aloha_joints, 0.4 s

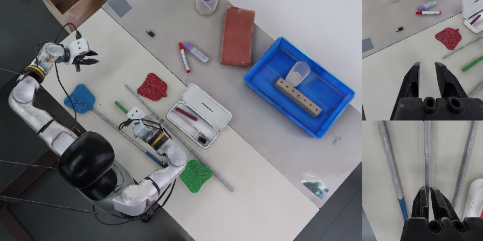R joints -76 -17 65 -8 38 92 33, 222 14 44, -1 8 -100, 100 -5 -1, 7. L joints -6 104 -25 17 -78 4 -51, 289 321 156, 63 -43 -65, -56 -83 0, 22. Camera 65 -269 1431, 19 16 -97, 65 -76 1
[-0.111, 1.816, -0.428, 0.298, -1.365, 0.079, -0.893, 0.28, -1.331, -0.289, 1.137, -0.140, 0.658, 1.600, 0.576, 0.08]

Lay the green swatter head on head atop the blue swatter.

[-0.111, 1.816, -0.428, 0.298, -1.365, 0.078, -0.893, 0.29, -1.496, -0.332, 1.290, -0.111, 0.662, 1.431, 0.719, 0.01]
